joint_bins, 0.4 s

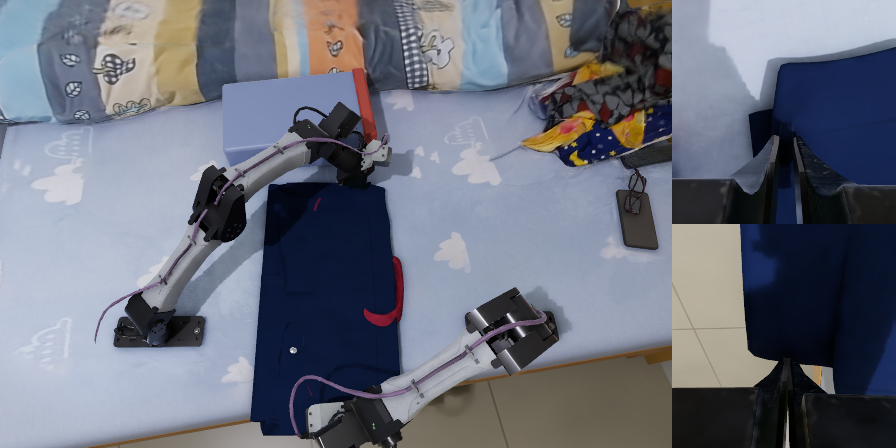R joints 119 118 82 -49 2 24, -188 -85 21, -2 10 -100, 100 9 -1, 0. L joints -46 151 140 -47 33 41, 369 -80 48, -7 -69 -72, -99 11 0, 9. Camera -209 -21 983, 44 1 -90, -1 -100 -2

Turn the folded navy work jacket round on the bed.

129 122 128 122 130 130 0 128 128 122 133 129 130 114
